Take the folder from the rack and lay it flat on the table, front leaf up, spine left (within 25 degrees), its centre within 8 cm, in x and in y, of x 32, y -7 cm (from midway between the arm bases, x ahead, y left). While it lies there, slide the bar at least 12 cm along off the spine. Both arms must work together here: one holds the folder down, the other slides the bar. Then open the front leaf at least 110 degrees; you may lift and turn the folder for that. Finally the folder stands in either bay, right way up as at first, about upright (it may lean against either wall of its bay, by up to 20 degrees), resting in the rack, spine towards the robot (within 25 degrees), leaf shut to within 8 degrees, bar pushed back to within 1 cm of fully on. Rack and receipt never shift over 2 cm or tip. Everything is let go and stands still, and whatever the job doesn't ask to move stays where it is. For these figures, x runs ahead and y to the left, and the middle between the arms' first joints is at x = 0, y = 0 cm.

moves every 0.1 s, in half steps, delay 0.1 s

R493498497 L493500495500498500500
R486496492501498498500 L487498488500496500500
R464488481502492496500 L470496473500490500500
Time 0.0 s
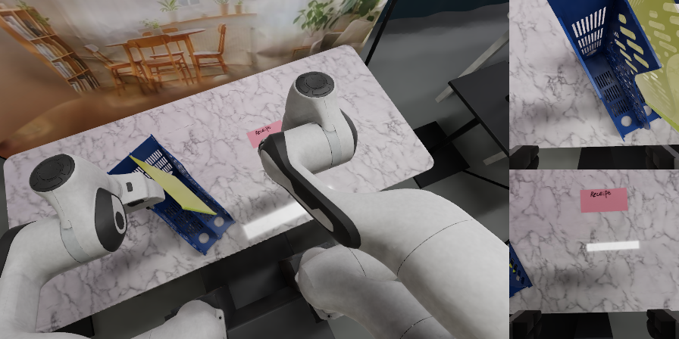C569 R525670328499600499593501536078e566585221 L420670286500600499594501535078e463584180

R445482471502490496500 L454492458500484500500
R426476459502486494500 L439490438500480500500
R416472451502486494500 L430490427500476500500
R421472451500488494500 L437492427499478502500
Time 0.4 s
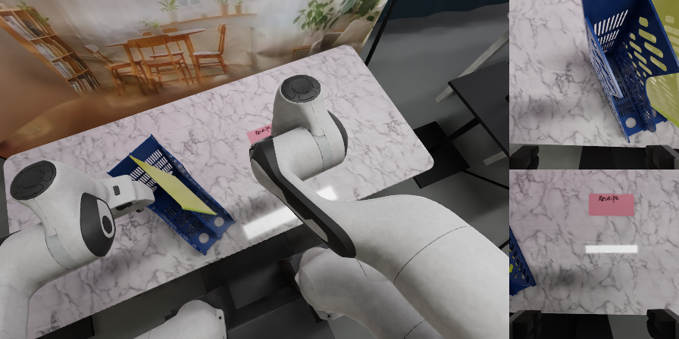C569 R518668326501600502591498542078e567585220 L413669282500600499590500543078e465585179

R421472449500488494500 L438494423499478502500
R421472449499488493500 L441496422499480502500
R421472449499486493500 L441496422500480500500
R419474445499486493500 L439496421500480500500
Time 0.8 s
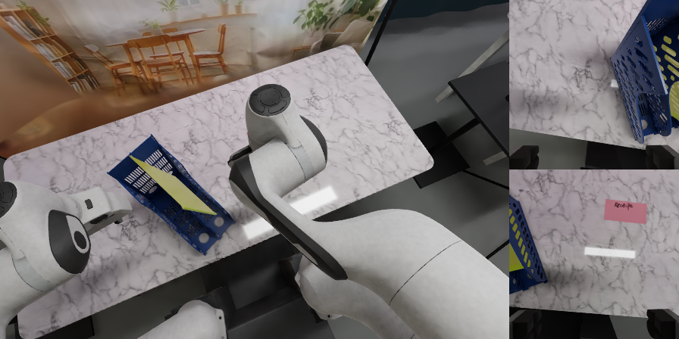C569 R508664321503600505587495548078e568586219 L404667275500600500585500552078e468587177

R417476445499486493500 L441496422498480499500
R416480447497488492500 L444496425498480499500
R414484446497488492500 L451498435498484499500
R411488447497488492500 L457496442498486499500
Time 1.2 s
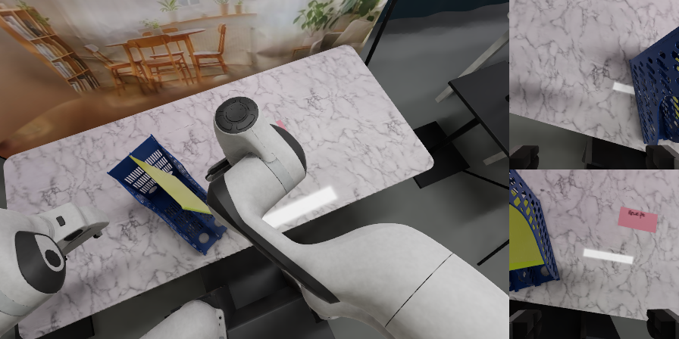C569 R494660313505599509582491556078e569586219 L393666264500600501577500563078e472588176

R411492449496488490500 L462496450498488499500
R411494449496488490500 L471494460498492499500
R409496448496488490500 L477494467
R409496448495488491500 L483496474496498498500
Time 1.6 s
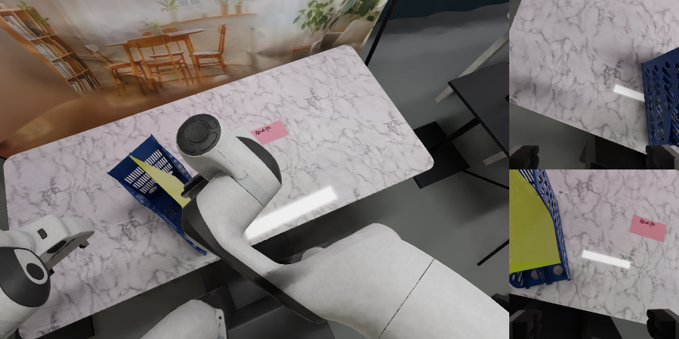C569 R483658307507599512578487562078e568585221 L388665258500600502573499569078e474588176

R409498448494490489500 L489496478
R414498450494490489500 L494498483
R423500456493492491500 L495498485
R440500467495494491500 L496500488
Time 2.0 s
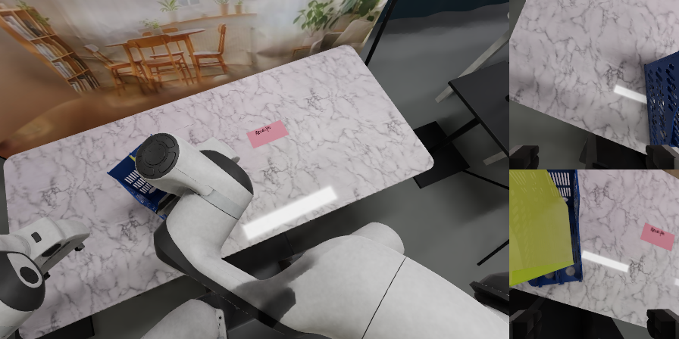C569 R471657299509599514573484567078e564583225 L386665257500600502571499570078e474588177

R450502473495496491500 L496500488
R460502477495496491500 L496500488
R465502479495498491500 L496500490
R471502482497498490500 L497500492
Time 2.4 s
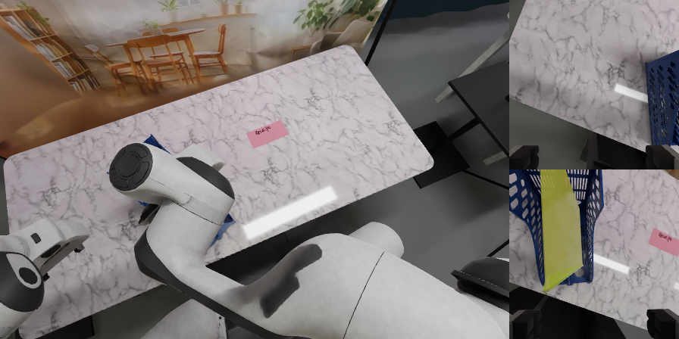C569 R463656295509599514569484570078e560581228 L386665256500600501572499570078e474588176

R474502483497498490500
R479502487497500490500
R481502488499500491500
R483502489499500491500
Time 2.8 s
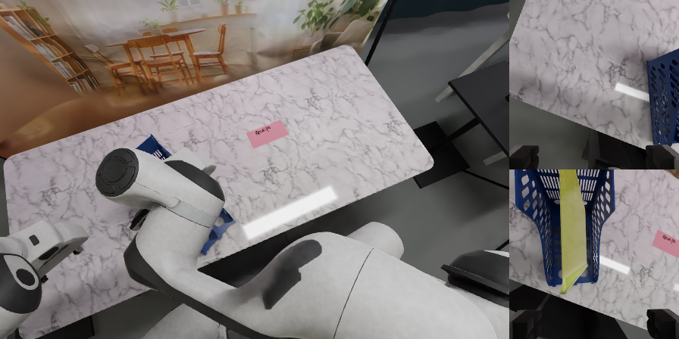C569 R459656293509599514568484572078e558581230 L386665255500600500572500569078e474588176

R483502489499498491500
R487504490499500491500
R491504494499500491500
R495504496499502491500
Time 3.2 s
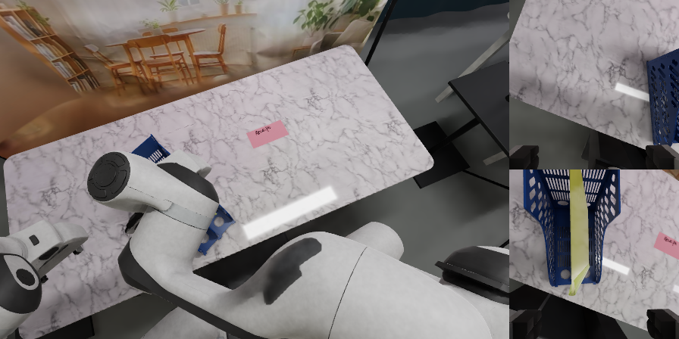C569 R457655291509599514567483573078e557580231 L386665255500600500572500569078e474588176

R499504497499502493500
R499504497499502493500
R499504497499502493500
R498504499499502493500
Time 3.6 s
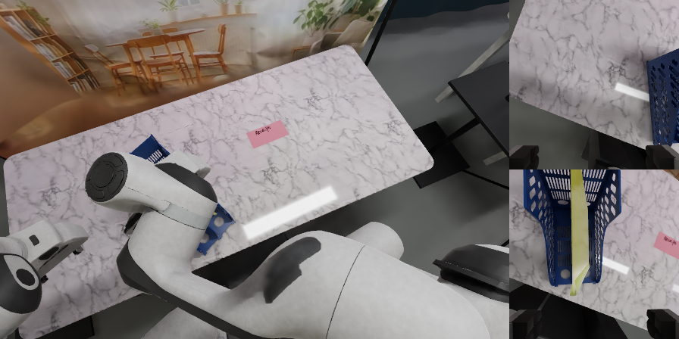C569 R456656291510598514567483572078e557580231 L386665255500600500572500569078e474588177

R496504498
hold
hold
hold
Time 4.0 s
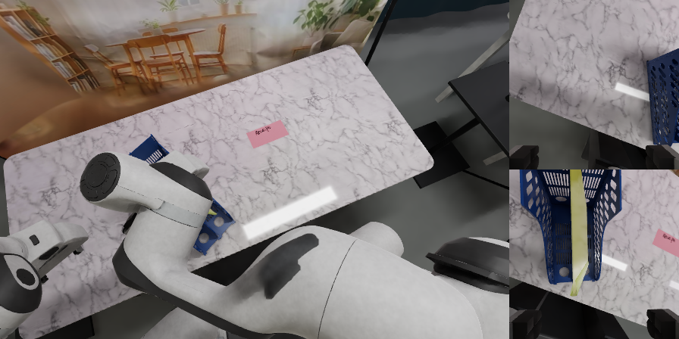C569 R456656291513598513567481572078e555580233 L386665255500600500572500569078e474588177

hold
R503498499
hold
hold
R504498500
R504498500
R504498500
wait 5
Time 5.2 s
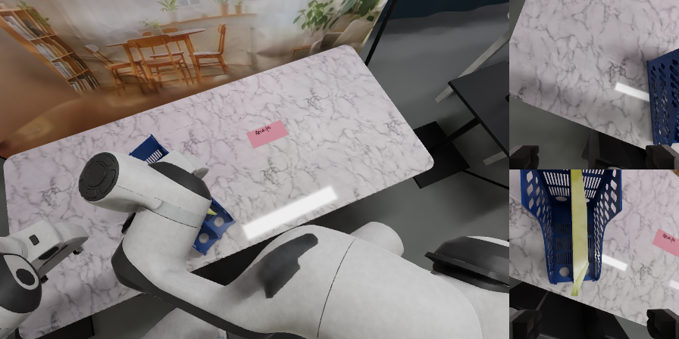C569 R456656291513598513567481572078e555580233 L386665255500600500572500569078e474588177

hold
hold
hold
R493508508500498500469
R482510512500498500469
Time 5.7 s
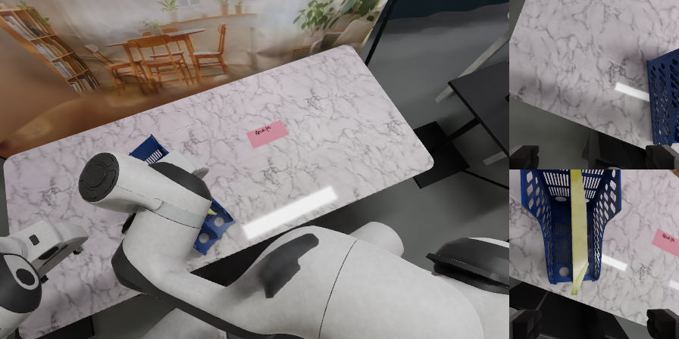C569 R456656291513598514567481572071e555580233 L386665255500600500572500569078e474588177

R456518528499498502483
R431528541499498502505
R426528544499498502506
R413534549
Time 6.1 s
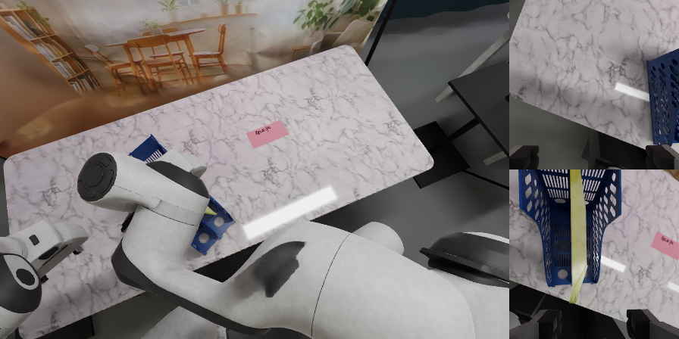C569 R454657293514598515566480572048e553579236 L386665255500600500572500569078e474588177

R407538553495498502500
R411534550496498505500
R421542546494498504500
R435546538496500505500
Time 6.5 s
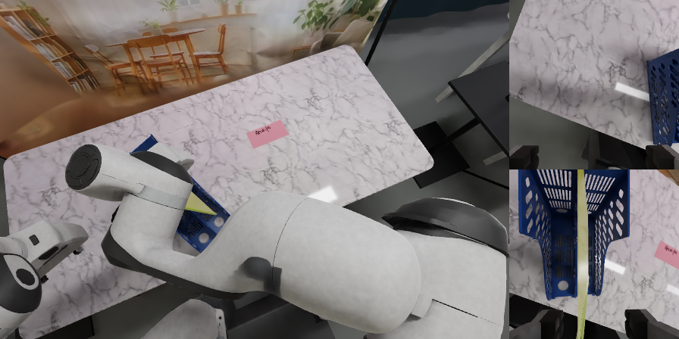C569 R446661299514598515565480573045e545578245 L386665255500600500572500569078e474588177

R444544531
R456542523
R465536518
R472530515
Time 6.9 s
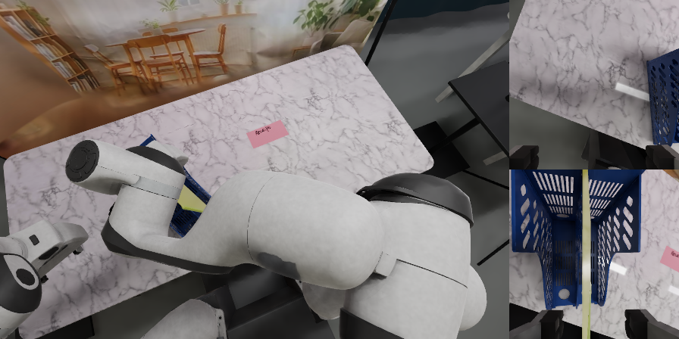C569 R441667302514598514565480574045e540579252 L386665255500600500572500569078e474588177

R477526514
R480526513
R482528512
R483530510
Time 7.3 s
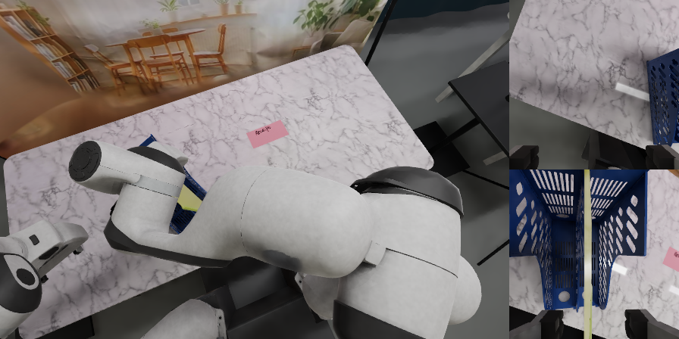C569 R440670303514598514565481574045e539579254 L386665255500600500572500569078e474588177

R485526511
R485522509
R485516509
R484514507
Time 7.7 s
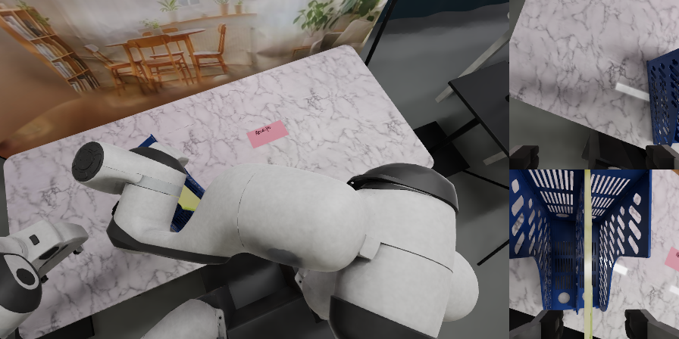C569 R440672303514598513565481574045e538579255 L386665255500600500572500569078e474588177

R484514507
R484514507
R489512506
R491510505
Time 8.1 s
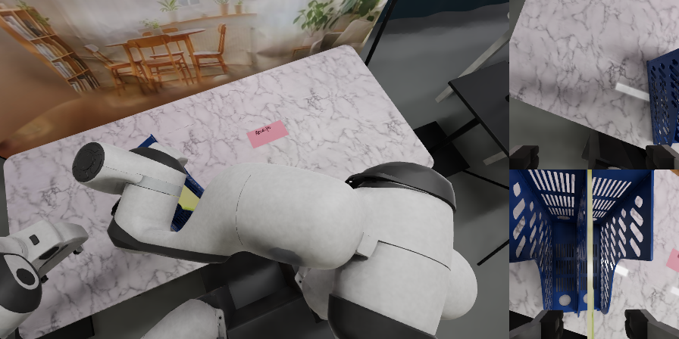C569 R439673304512598514565481574045e538579255 L386665255500600500572500569078e474588177

R494504504
hold
R498496499
R498494499
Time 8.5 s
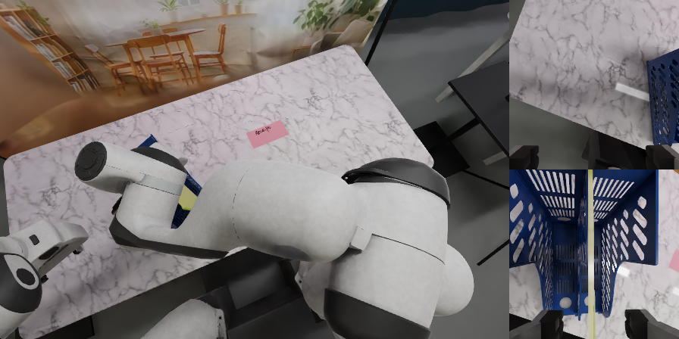C569 R439674304512598513565482573045e537579257 L386665255500600500572500569078e474588177

R498494499
R500494500
R500496500
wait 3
R502498501499500497460
R502498501499500497460
R502498501499500497470
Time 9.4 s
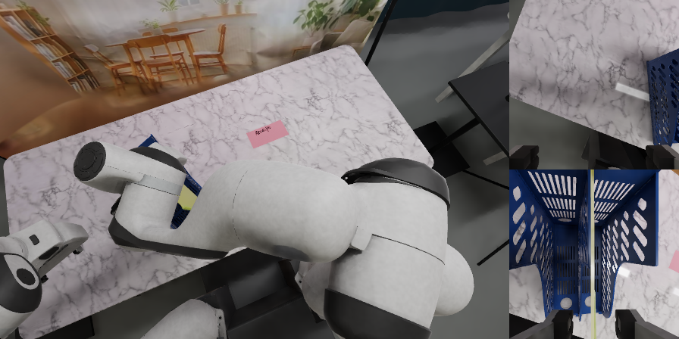C569 R438674304511598514565482574020e537579257 L386665255500600500572500569078e474588177

R503500499499500497491
hold
hold
hold
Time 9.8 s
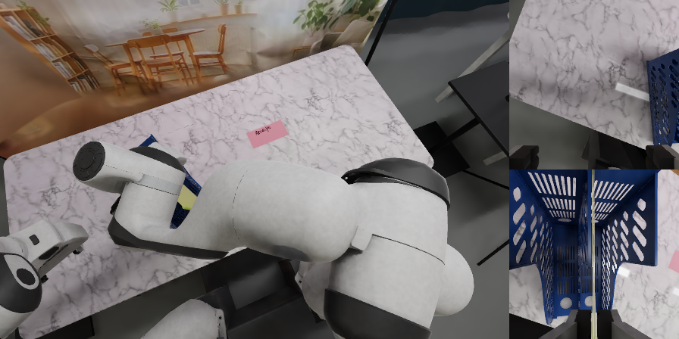C569 R438673304512598514565482573004e537579257 L386665255500600500572500569078e474588177

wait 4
R504492500499500502496
R507484499497500503496
R516458498491500501496
R526434495485500500496
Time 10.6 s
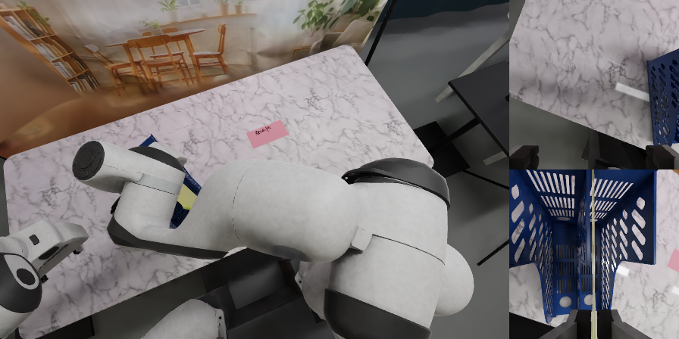C569 R439673304513598513565482573004e537579256 L386665255500600500572500569078e474588177

R533408494481500499496
R538394492478500495496
R537392489478500495496
R533394488475500492496
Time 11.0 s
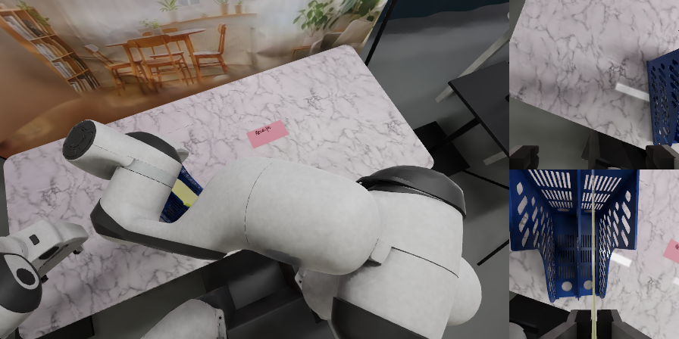C569 R443663303517598505565485574004e539579254 L386665255500600500572500569078e474588177

R529396486474500489496
R527398487470500488496
R516426492477500493496
R514426493475500492496
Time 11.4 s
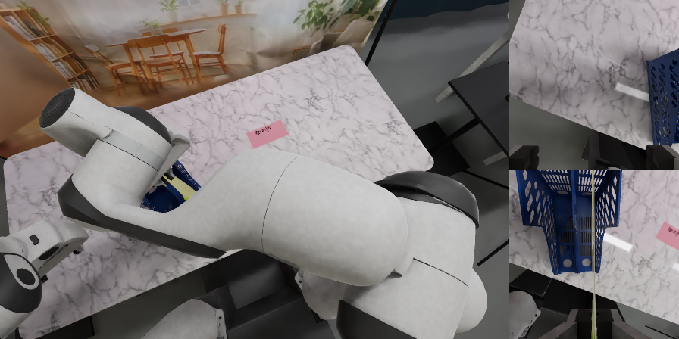C569 R448649302525597495565487575004e541578252 L386665255500600500572500569078e474588177

R515424491473502491496
R515414489468502487496
R519412497469506485496
R520414504468510483496
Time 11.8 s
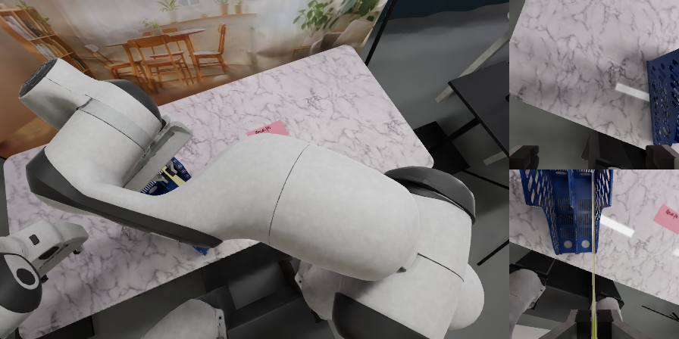C569 R453636300534593484565489575004e540579254 L386665255500600500572500569078e474588177

R523442518475518481496
R523470529482526480496
R524510542492536477496
R525538551501540477496
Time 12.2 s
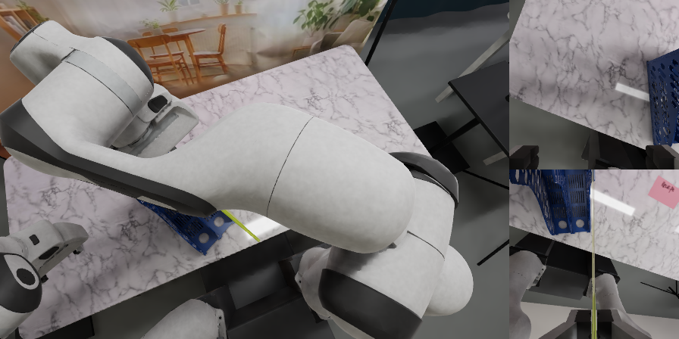C569 R459628302543586473570487570004e537580260 L386665255500600500572500569078e474588177

R515538538502530484496
R520544542507530483496
R526548543510532480496
R524538531510526485496
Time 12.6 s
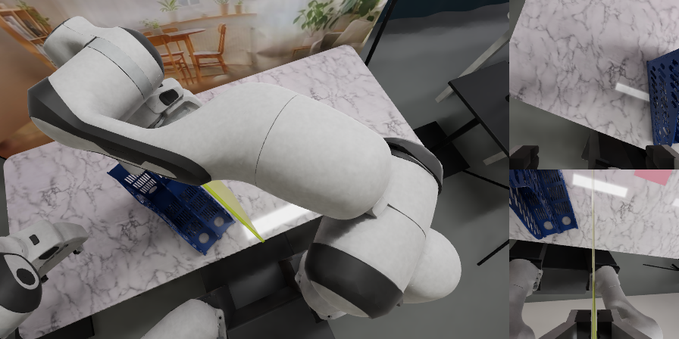C569 R463634309547582466579478557004e535581266 L386665255500600500572500569078e474588177

R529548535511530483496
R531556541515534480496
R531568545516538476496
R530578549517542474496
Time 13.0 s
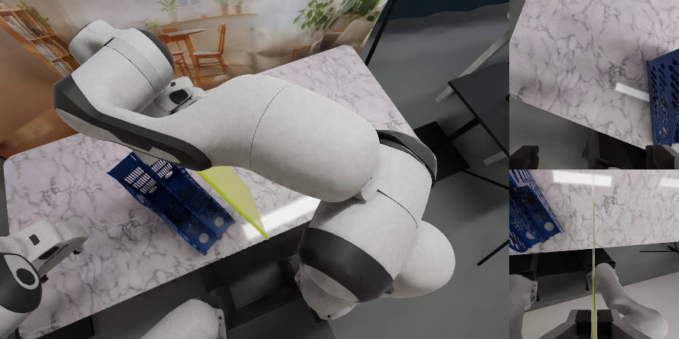C569 R467639314550579464583468545004e534582269 L386665255500600500572500569078e474588177

R522586548519542475496
R516592545519544475496
R511592543521544476496 L506500507
R509592541521544476496 L513502512
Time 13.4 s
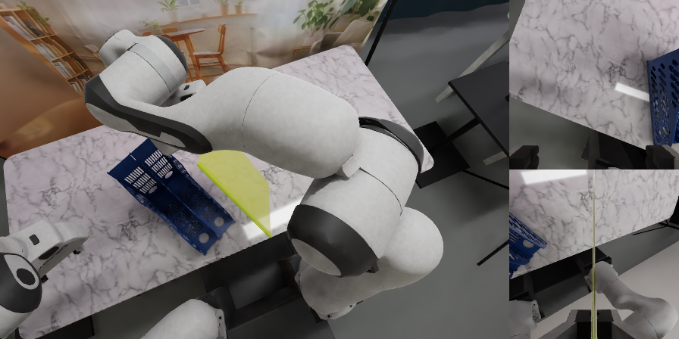C569 R472651322554573458584450522004e532584275 L386665255500600500572500569078e474588177

R509592541521542476496 L531504530
R509590541521542476496 L548506546
R508582538519540480496 L565510559
R505576535518536482496 L574514562500498500500
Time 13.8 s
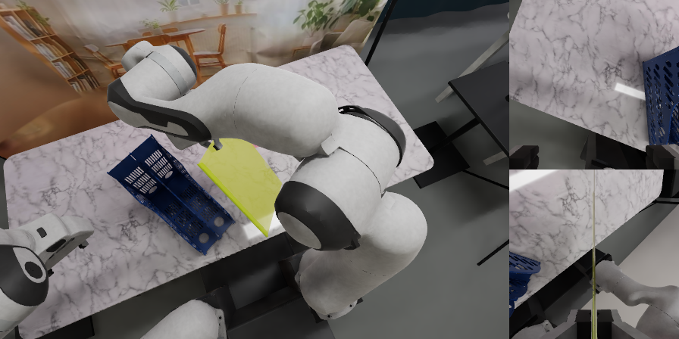C569 R474663328555569452578437500004e529588283 L390665259500600500572500569078e473588176

R502566531515532484496 L576516563
R501562529515530484496 L577516561
R501558530516528487496 L575516560
R498558532516528487496 L575516560
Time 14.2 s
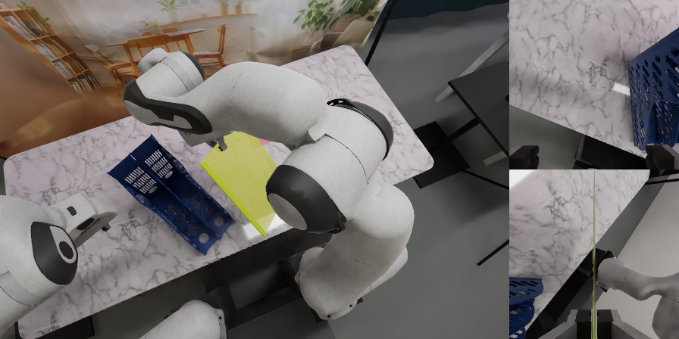C569 R477672332554565447569429484004e527591288 L401666269500600499572501570078e472588176

R494544526512522492496 L556514542
R494544526513522490496 L560516539501496498500
R493546527513524490496 L564518539
R494552532515526489496 L575520543
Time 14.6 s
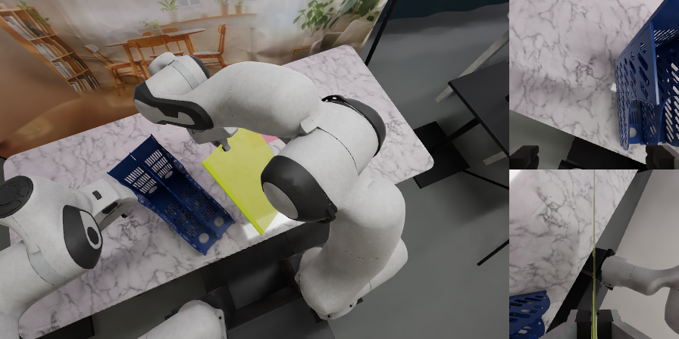C569 R478679335553563444560425473004e526594292 L410667277500600499571501570078e470587177

R491542527512520492496 L560518533
R490546524512520492496 L564520528
R488546523512520492496 L569520526
R488552523512522492496 L581524529
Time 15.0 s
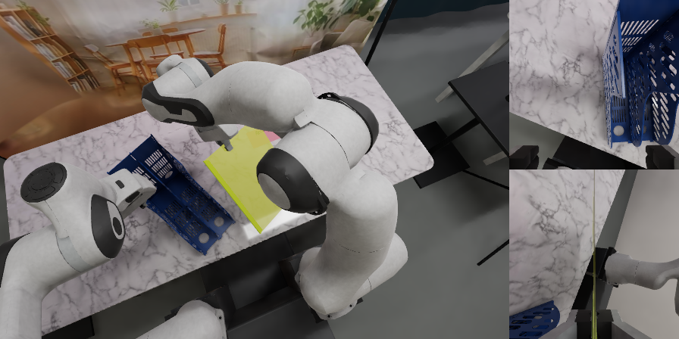C569 R480684337553562442553423465004e525596295 L419669283500600499571501570078e469586178

R487542521510518496496 L567520521
R484542517510516497496 L570522520502498501500
R483542515510516497496 L570522518
R480542511510516497496 L575522517
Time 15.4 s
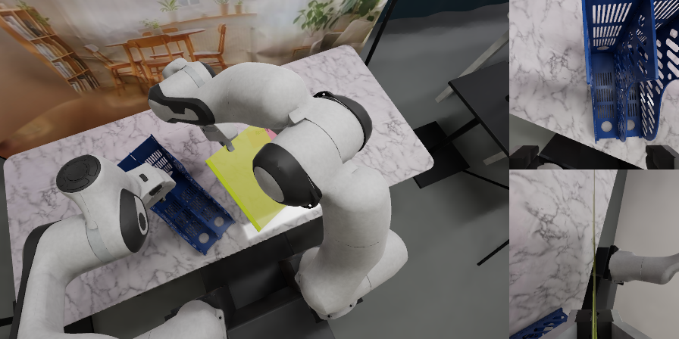C569 R480691340552561440544421457004e523599298 L431671287499600499571501571078e468586178

R481536510507514499496 L563520515
R480534507506512502496 L556518512
R481528505505510504496 L546518510501496498500
R479524504505508504496 L540516508
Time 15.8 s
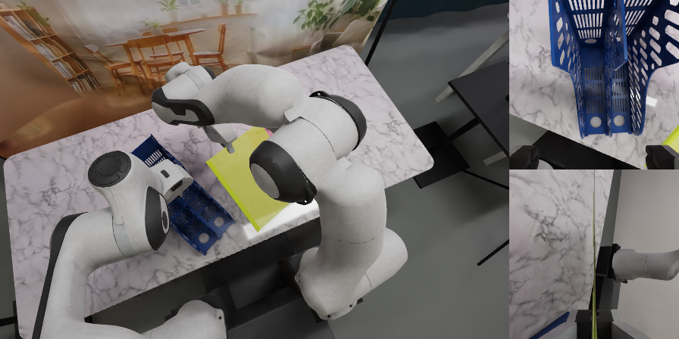C569 R480695341551561439540420454004e522601300 L439673290499600500571501571078e468586179

R480520503504508506496 L534514507
R480518503504508506496 L528512505
R480516503504508506496 L522510505
R481516503504506506496 L520510504
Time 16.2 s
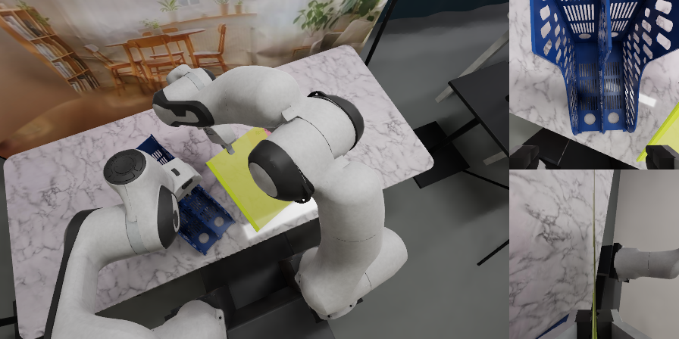C569 R480697341551560439538420453004e521602301 L445675291499600500570501572078e467585179

R481516503504506506496 L520508504
R480516503504506506496 L522508505
R481516503504506506496 L519508506
R481512503504506506496 L514506503
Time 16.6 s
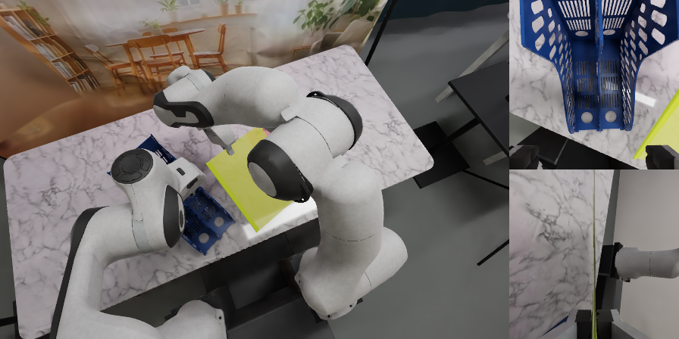C569 R480699340551560439538420453004e521603301 L448675292499600500570501572078e467585180

R483510504504506506496 L507504503
R483508504504506506496 L506504502
R483508504503506508496 L504502502
R481508503503506508496 L504502502
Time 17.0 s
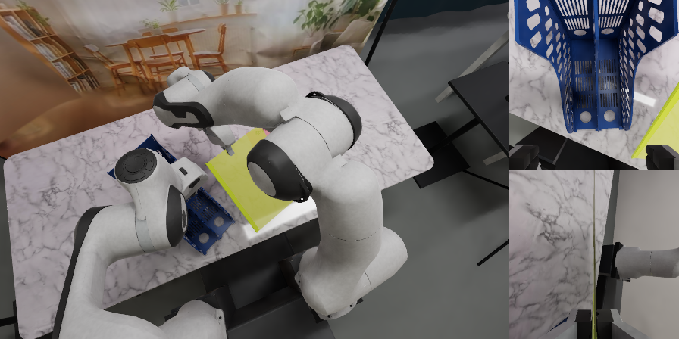C569 R480699340551561439538420452004e521603301 L449676292499600500570501572078e467585180

R486506503502504505496
R491502501
R496502500
hold
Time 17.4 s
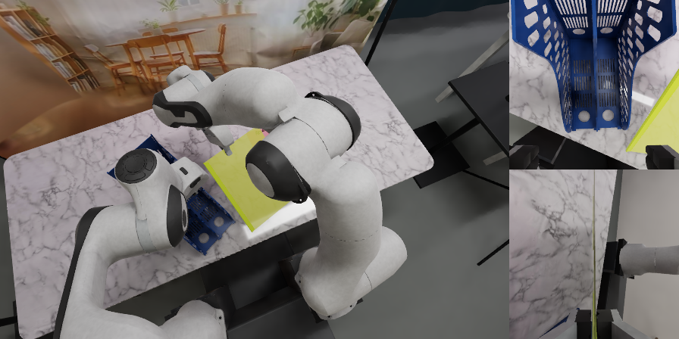C569 R478700341548563439539422451004e520603301 L449676292500600500569500572078e467585180

hold
hold
hold
R499510502501500503540 L507506499500500500460
R497520503505500504540 L515510500500500500460
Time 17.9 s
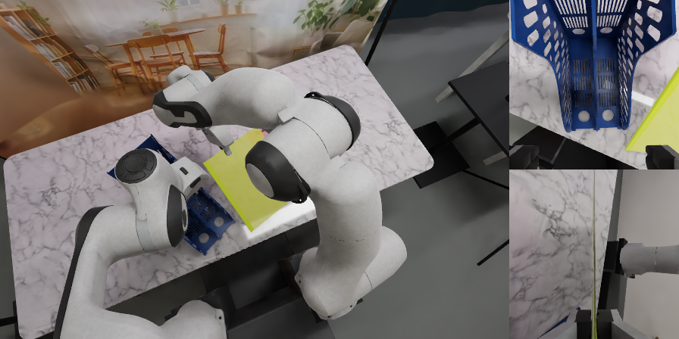C569 R478700341548563439539422450004e520603301 L449676292500600500569500572078e467585180

R494548509511500509540 L536524502500500500460
R493572512516500513540 L554536500500498500460
R494584509520500515529 L571546501500498500481
R498586506520498515519 L582552501
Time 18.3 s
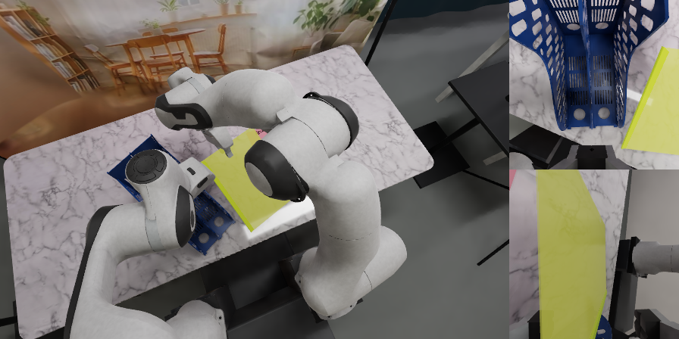C569 R475707343544569442542428445069e520604302 L454679293500600500569500572000e467584182

R501576503520498515500 L579552502
R504570502522498515500 L579552502
R506566502524496516500 L579554502498496499500
R506566500526496517500 L581554503
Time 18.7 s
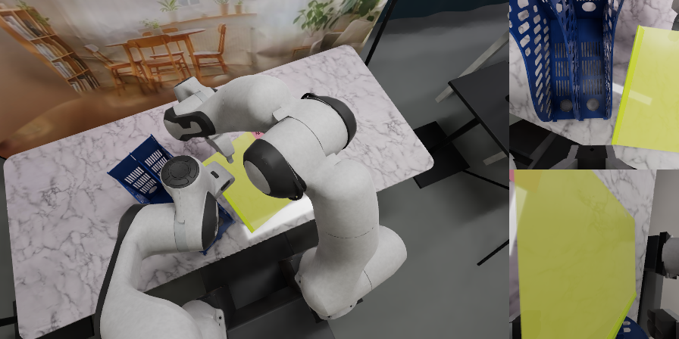C569 R473719346536578449548438438078e519605303 L467686294500600501569500572000e466583186

R510562496526496515500 L583558503
R514558493524494514500 L583560503
R515552491525494512500 L582560505498498499500
R517546490523494512500 L578564506
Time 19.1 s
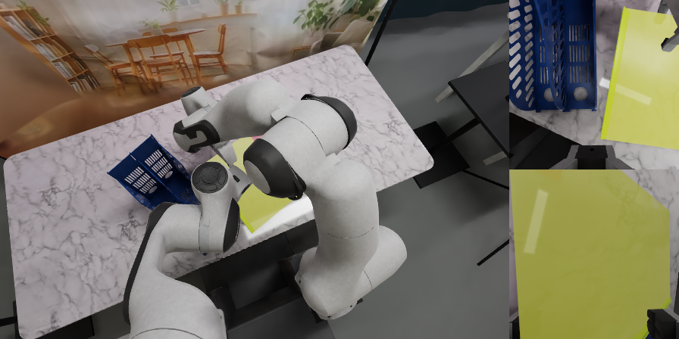C569 R472730347528587459552450431078e519605303 L478694293499600501568500573000e466581193

R518540488521494511500 L575570507
R519534486520494508500 L569570506
R519524486517494507500 L558578506
R517516485514494503500 L547584506496498498500
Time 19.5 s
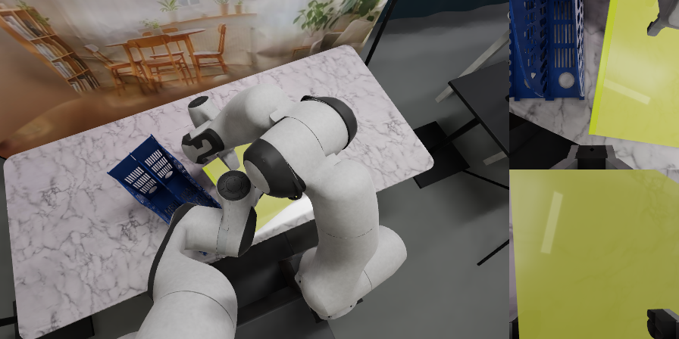C569 R472738347522592467555460426078e519605303 L489704293500600501567499574000e466579205

R516508487512494503500 L540588508
R513502488508494501500 L536594506
R513496488507494499500 L535592505
R513492490505494498500 L534586507495500496500
